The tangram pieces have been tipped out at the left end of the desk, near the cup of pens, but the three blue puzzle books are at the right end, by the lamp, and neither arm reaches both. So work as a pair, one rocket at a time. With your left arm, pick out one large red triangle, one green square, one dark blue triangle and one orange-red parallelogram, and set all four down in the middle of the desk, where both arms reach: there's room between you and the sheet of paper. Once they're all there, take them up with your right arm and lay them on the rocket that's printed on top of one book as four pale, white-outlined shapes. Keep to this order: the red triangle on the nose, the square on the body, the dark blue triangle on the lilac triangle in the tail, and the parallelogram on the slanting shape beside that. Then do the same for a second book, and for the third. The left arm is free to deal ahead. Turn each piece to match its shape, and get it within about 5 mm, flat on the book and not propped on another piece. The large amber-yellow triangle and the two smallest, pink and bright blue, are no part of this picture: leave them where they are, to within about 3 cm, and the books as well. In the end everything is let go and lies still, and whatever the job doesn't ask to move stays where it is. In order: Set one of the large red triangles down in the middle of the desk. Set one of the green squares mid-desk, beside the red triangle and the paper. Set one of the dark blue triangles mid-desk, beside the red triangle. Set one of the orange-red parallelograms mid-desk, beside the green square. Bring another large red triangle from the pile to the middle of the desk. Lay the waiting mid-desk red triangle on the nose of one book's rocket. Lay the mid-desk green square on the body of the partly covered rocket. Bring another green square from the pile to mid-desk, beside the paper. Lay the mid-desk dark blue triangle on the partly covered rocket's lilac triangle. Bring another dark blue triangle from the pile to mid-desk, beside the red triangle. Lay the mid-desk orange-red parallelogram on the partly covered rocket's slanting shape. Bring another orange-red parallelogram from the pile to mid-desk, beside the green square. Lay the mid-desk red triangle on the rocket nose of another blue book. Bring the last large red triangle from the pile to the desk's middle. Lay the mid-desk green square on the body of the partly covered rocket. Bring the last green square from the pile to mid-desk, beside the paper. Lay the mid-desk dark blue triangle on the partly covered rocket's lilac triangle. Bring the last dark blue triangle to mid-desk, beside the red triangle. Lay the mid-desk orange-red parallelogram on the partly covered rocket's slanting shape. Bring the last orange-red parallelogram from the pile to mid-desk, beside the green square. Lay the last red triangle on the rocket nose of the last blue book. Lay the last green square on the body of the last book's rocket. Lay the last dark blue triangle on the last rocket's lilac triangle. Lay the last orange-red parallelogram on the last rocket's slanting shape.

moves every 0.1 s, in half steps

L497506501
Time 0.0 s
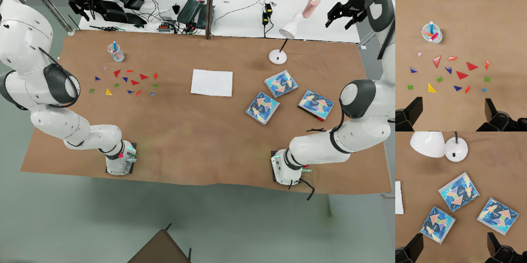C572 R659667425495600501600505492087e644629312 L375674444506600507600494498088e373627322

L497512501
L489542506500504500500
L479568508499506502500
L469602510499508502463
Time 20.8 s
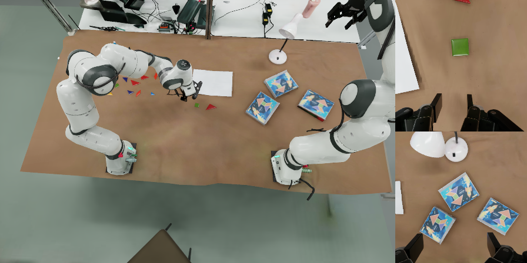C572 R659667425495600501600505492087e644629312 L476783397499600500466500406039e398643347

L374500548499514497500
L377496547500514500500
L380496546501516498500
L379498548499516497500
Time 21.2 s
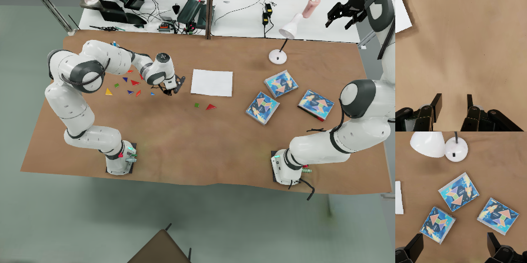C572 R659667425495600501600505492087e644629312 L453782406498600501457500410039e388639346

L374500548499514497500
L376500549500514500500
L381498549500516500500
L381498549501516498500
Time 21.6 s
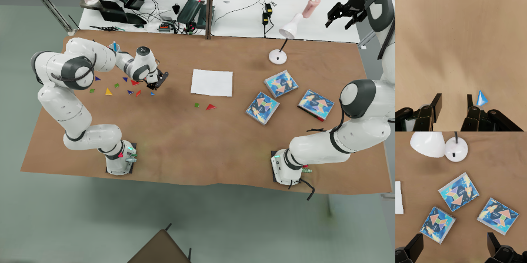C572 R659667425495600501600505492087e644629312 L423782418499600500446499416039e378637345

L375498551499514497500
L374500550501514498500
L380500550500516500500
L381504553500516500500
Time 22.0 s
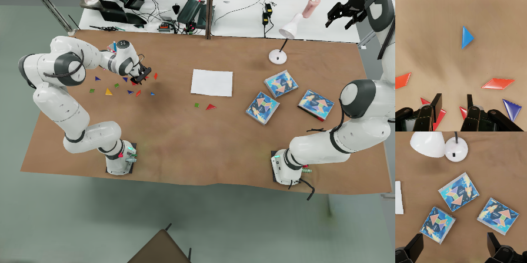C572 R659667425495600501600505492087e644629312 L396782429499600501437500422039e368638346

L379508552498516499500
L379512552498514499500
L384514552500514500500
L407516543500512500500
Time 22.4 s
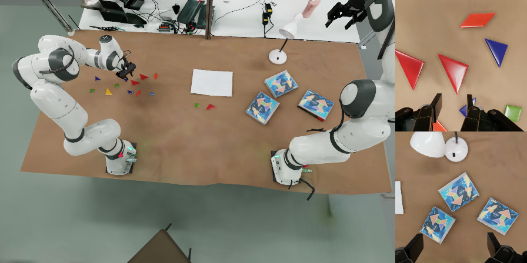C572 R659667425495600501600505492087e644629312 L371785439499600500429500429039e359642350

L428516533500510500500
L460512519500506500500
L482506511
L497502503
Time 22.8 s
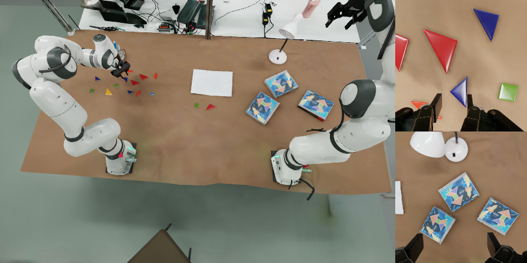C572 R659667425495600501600505492087e644629312 L364787443500600500427500432039e355645353

hold
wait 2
L497510497500502500500
L498520495
L499526493
